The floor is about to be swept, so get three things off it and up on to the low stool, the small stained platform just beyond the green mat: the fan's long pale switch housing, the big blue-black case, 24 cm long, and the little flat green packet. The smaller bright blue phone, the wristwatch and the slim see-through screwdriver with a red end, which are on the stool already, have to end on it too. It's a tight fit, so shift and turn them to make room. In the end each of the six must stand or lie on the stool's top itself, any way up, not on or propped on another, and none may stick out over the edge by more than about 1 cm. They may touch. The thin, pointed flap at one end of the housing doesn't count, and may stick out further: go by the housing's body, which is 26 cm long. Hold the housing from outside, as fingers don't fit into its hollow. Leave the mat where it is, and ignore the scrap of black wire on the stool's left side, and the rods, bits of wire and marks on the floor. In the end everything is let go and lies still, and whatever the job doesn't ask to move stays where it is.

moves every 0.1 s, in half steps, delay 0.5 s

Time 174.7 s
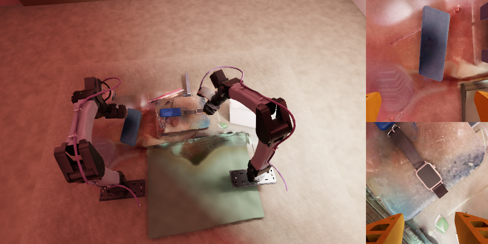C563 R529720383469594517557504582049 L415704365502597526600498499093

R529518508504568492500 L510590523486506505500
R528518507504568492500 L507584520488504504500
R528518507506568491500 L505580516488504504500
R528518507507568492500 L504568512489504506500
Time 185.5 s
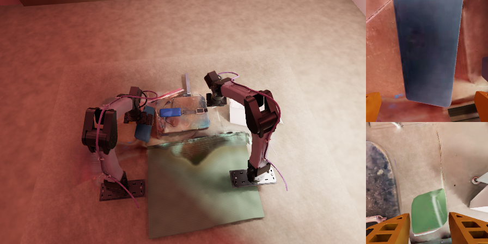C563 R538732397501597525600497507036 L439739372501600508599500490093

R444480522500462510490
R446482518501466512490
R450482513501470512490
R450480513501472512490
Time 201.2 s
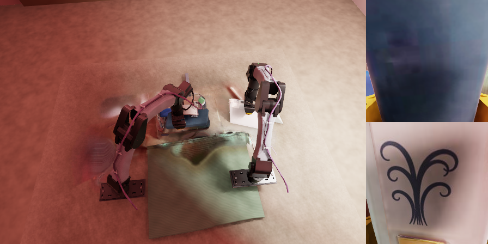C563 R591744395501593462476464410092 L493728370510599504509503400079

R498496504 L499512498
R498494504 L499504498
R500492503
R498492501
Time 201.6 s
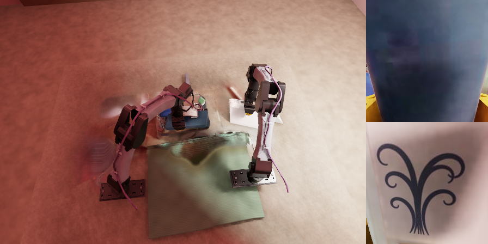C563 R591746394500592462476463410092 L493731369509600502509502400079

R500492500
R500492500
R500492503
R500492503
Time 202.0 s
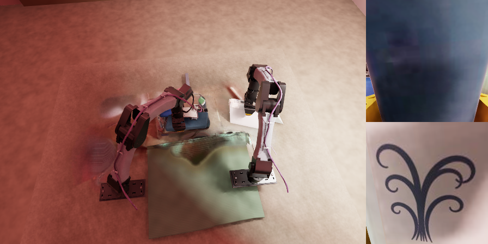C563 R591746395499593462477463410092 L493732368508600502508501400079

R500492503
R500492503
R500494503
hold
hold
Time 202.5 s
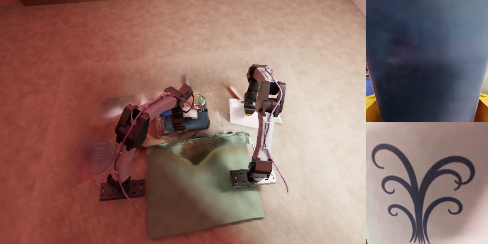C563 R591746394499592462477463410092 L493732368508600501509501400079

hold
R500502500500500500460 L498498501500498500490
R500502500500498500460 L498498501500496500490
R500502500500498500461
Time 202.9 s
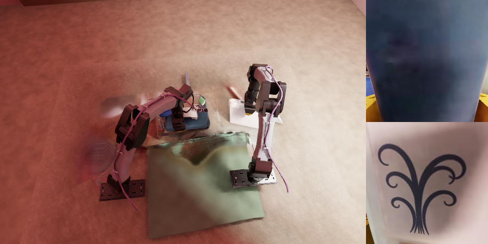C563 R591745395499593463477464410092 L493732368508600501509501400079

R499500498500500500480
R499500498500500500480 L498498501500498500514
R499500498498500501480 L498498501500498500514
L498498501500498500511
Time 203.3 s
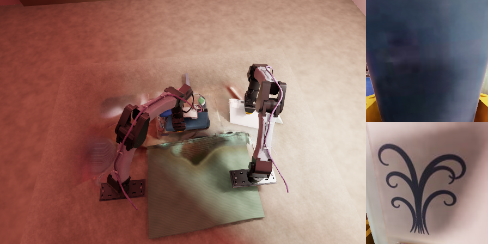C563 R591745395499593463477464410056 L493732368508600501509501400079

L497498502
L497498502
L497498502
R500480500504500499490 L497478502
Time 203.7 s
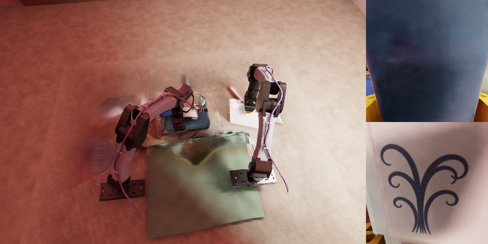C563 R591745395499593463477464410056 L493732368509600501510500401091

R500460500507500500490 L497458502
R497428500516500498490 L488434501
R494398502523500497490 L479420496
R483380500525484496490 L457418490500496497500
R475378504522470496490 L437420483501492494500
R460402500514456495490 L416434481498486491500
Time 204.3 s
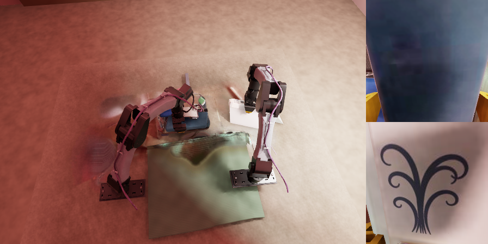C563 R591745395499593464477465409056 L494731369509600502511501401091

R451424492505448494490 L406454476496484491500
R455438487500444490490 L407474473494484489500
R462436489500444487490 L412484474495484486500
R468432491504444485490 L416482478500482483500
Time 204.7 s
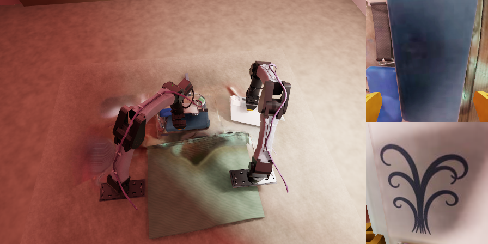C563 R590733396501597475480476405056 L492720370513599505513504401091

R472428493505444484490 L422476486503482480500
R473428498508444484490 L426472491509482478500
R474430499508442484490 L427474493509482478500
R476432501508442484490 L427476490510484480500
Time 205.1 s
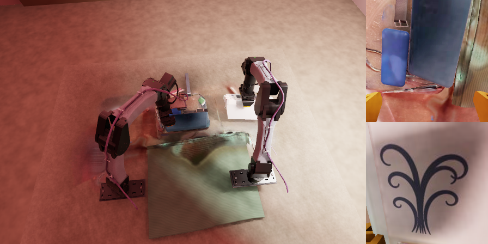C563 R579729396506597477505477403056 L476712367518598506526502403092

R477434503508442484490 L428476492510484480500
R478436504508444484490 L430478490511486482500
R482436506509448486490 L436480491510490483500
R492438506512458486490 L455488494508494487500
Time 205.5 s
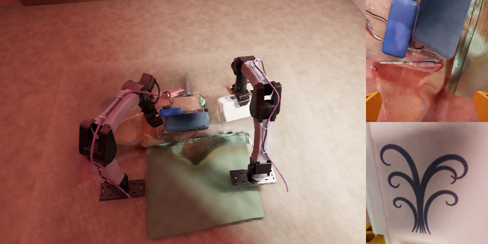C563 R571725396514597481531477408056 L462707365526596512540501408092

R496438508512462486490 L465492494506498488500
R500438510512464486490 L471496492504500492500
R500444510512466486490 L471496492504500492500
R500446510512470486490 L474496492504502495500
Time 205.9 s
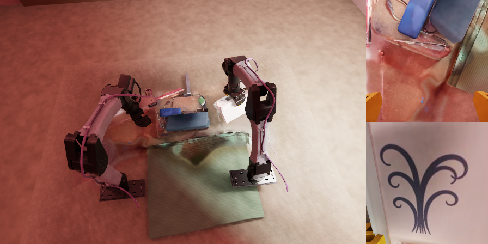C563 R564723395521597485554476420056 L449702364532593520552501414091

R506448511513478488490 L487502490501504494500
R506446511513480488490 L490504487499504496500
R505446514515480486490 L490506487
R502444513515478486490 L485504486
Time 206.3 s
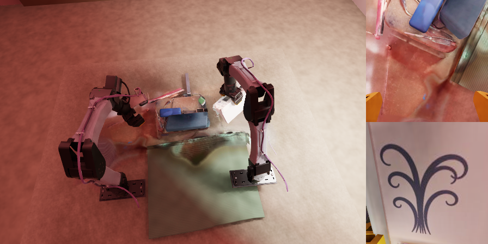C563 R561721395524596489567475430056 L443699364535590525556502417092

R500444513516476488490 L484504485498502497500
R498442514514474489490 L484502485
R504444515516480488490 L489502486
R509446516516486488490 L496504485
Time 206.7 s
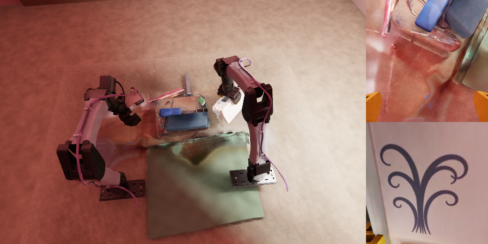C563 R559720394526596490573474437056 L441698364536589528557502418092

R512448516517492490490 L500504487498504497500
R515448516517494490490 L500504487
R515448516517496490490 L500504487
R515448516517496490490 L500506487
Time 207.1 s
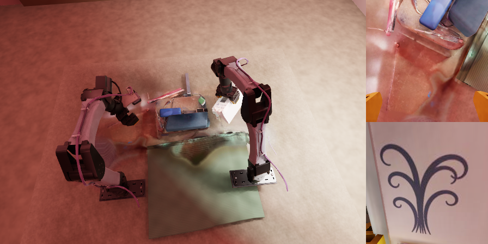C563 R556720394527596492579473445056 L438697365536589529558503419092

R512452516516496491490 L502508489
R510464513512498493490 L503508490
R506482508506498495490 L501506494
R504498502
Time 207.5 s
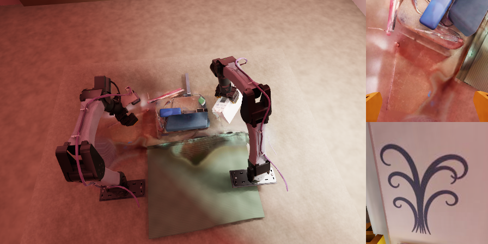C563 R556719394528596493580473446056 L437697364537588529558503419092

R501508502
R500508503
R498508504
R498508504
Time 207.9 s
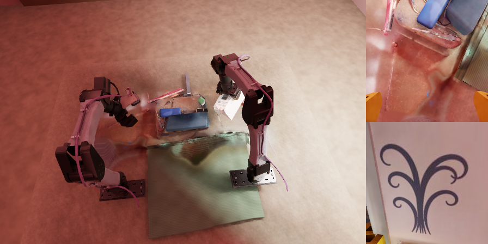C563 R558712396531595501580474445056 L438698363538588528557502418092

R485504504499484498490
R472500503496468495490
R462496503496456495490
R456492505496448495490
R460490507498446494490
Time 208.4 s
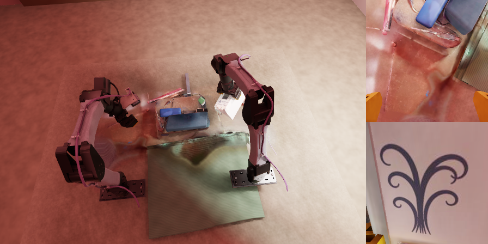C563 R558712396532595501580474446056 L438698363538588528557501418092

R464486512501446494490
R464482515504446495490
R463478518506446498490
R462474519509444498490
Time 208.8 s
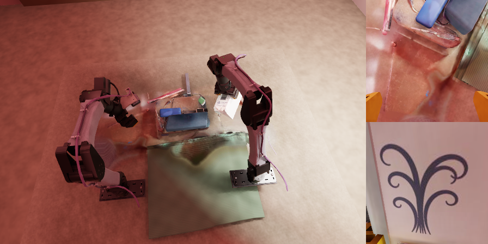C563 R553711395533594504588470462056 L438698363538588527557501418092

R459472519510444500490
R460472517509444498490
R459480516506444498490
R458486514506444498490
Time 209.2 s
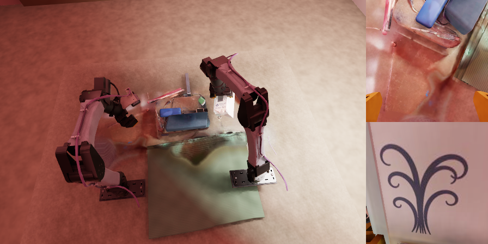C563 R547711394535593509593466489056 L438698363538588527557501418092

R456488515506444498490
R455488517507444500490
R453486518508444501490
R452488519508444501490
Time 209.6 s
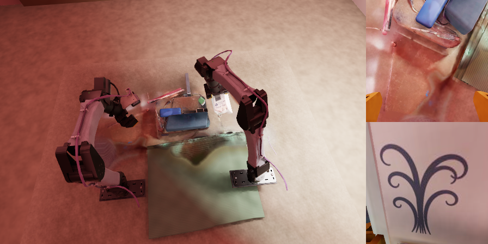C563 R540707394532593518593465515056 L438698363538588527557501418092

R449488519507444502490
R446490518508444504490
R442490519508442507490
R436490518509442508490
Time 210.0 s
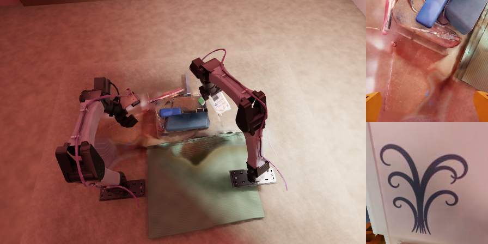C563 R534706394528593524584464541056 L438698363538588527557501418092

R432490519507442510490
R426492518507442512490
R422492516506442515490
R419492519505442516490
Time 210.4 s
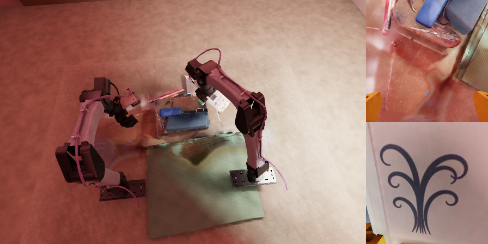C563 R529706394524593529568462563056 L438698363538588527557501418092

R415492520506440518490
R409492522506440518490
R401492525509440521490
R393494528509440521490
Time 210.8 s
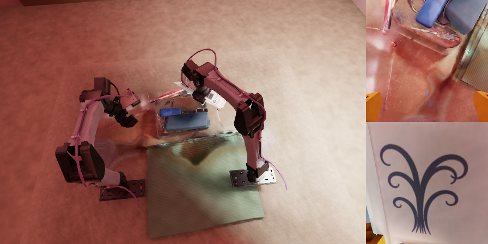C563 R523706393518593532547463580056 L438698363538588527557501418092

R390500533509442521490
R404506533507456522490
R411518532506464521490
R419526529505468519490
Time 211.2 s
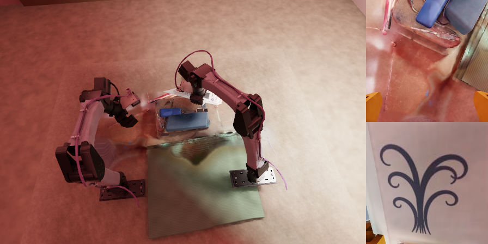C563 R516705392510594532522466591056 L438698363538588527557501418092

R420524530505472519490
R423522531505478524490
R427520530507486525490
R432520529507490525490
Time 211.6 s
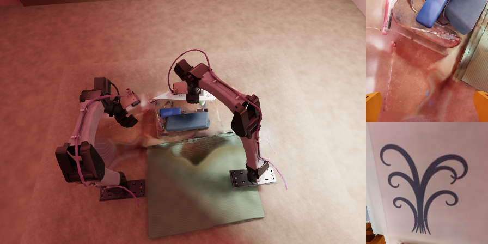C563 R508704392501594534502466594056 L438698363538588527557501418092

R437520530508494524490
R439526529507494522490
R442532526505496524490
R445534527504496522490
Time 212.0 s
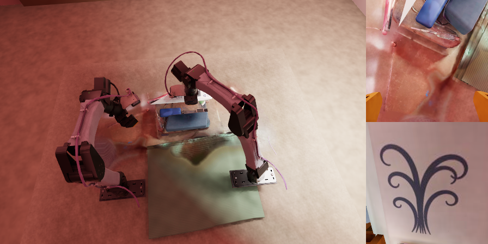C563 R505707392499595532492468594056 L438698363538588527557501418092

R449534526504496522490
R453534523503496520490
R453534521502496519490
R455532519502496519490
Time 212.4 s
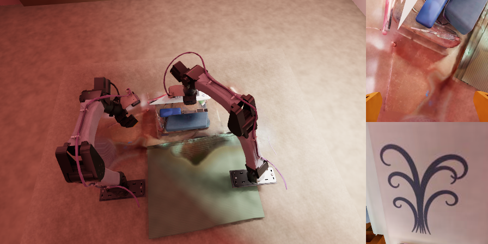C563 R503707393498594533491467594056 L438698363538588527557501418092

R455532519502496519490
R457528520502496519490
R463516521505498516490
R469500521506498515490
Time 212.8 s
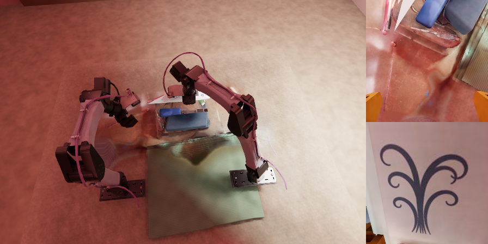C563 R503707393497594534492466594056 L438698363538588527557501418092

R476486521510500513490
R483484518510500510490
R490486513508500507490
R496488508505500504490
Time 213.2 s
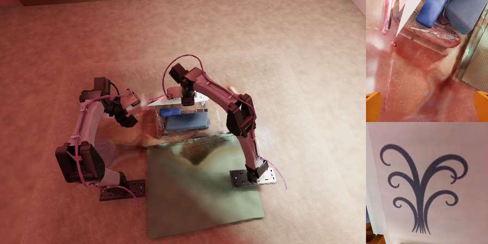C563 R500713393494595531491469595056 L438698363538588527557501418092

R500490503
R503492500
R503494500
R503504498
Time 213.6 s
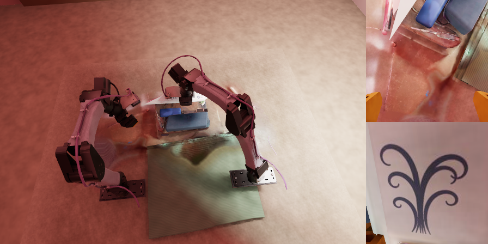C563 R497712395489594534493465594056 L438698363538588527557501418092

R503516498
R505524496
R503520498
R500510500
R498502504504500505490
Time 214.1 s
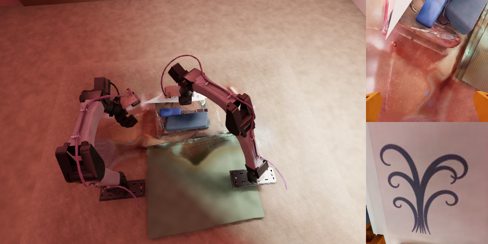C563 R497712396488593534493465593056 L438698363538588527557501418092

R498498504506500505490
R500498503504500505490
R500502500
R500502497
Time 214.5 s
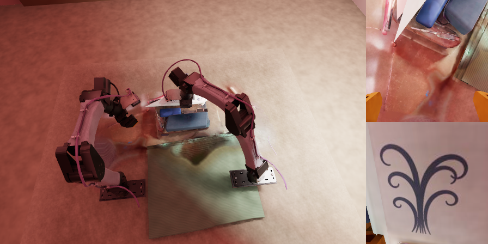C563 R498719394490594532492467594056 L438698363538588527557501418092

R502504496
R502504496
R504504495
R505506494
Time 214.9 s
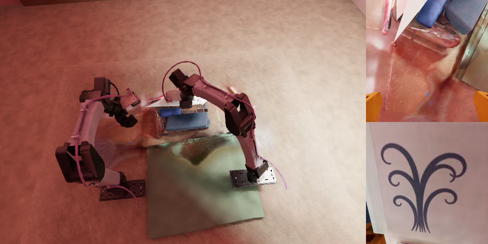C563 R498720395490593534492465593056 L438698363538588527557501418092

R507506492
R507506492
R507506492
R507506492
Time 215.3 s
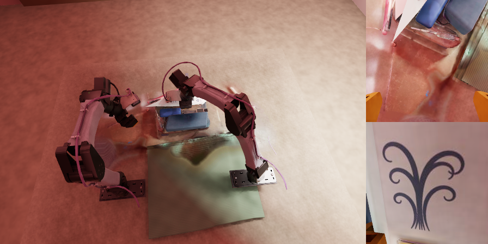C563 R497721396489593535492464593055 L438698363538588527557501418092

R506506491
R506506491
R506506491
R506506491
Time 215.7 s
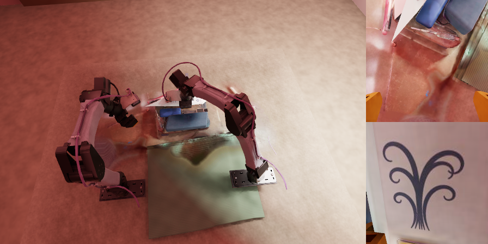C563 R497721396488593536492463593055 L438698363538588527557501418092

R506506491
R506506491
R506506491
R504506492
R504504492
R504504492
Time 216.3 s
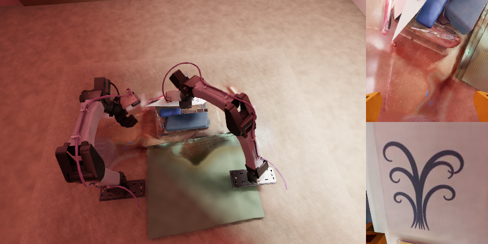C563 R497721396488592536492463593055 L438698363538588527557501418092

R504504492
R504504492
R504504492
R504504492
R502504493
R504504495
R504504495
R502504493
R502504493
R502504493
R504504495
R502504496
R503504498
R503504498
R502504499
R502500496
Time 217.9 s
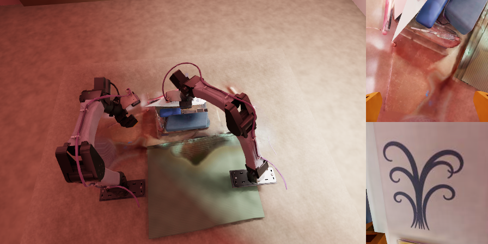C563 R497721396487593536493463593055 L438698363538588527557501418092

R502498496
R504498495500498497490
R504496495502496499490
R504496495
R505496496
R501498502503496498490
R501498504503496498490
R501498504503496498490
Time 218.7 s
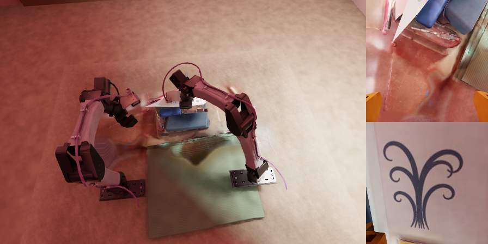C563 R497721395487593535493464593055 L438698363538588527557501418092

R501498504503496498490
R501498504503496498490
R501498504503496498490
R501498504504496499490
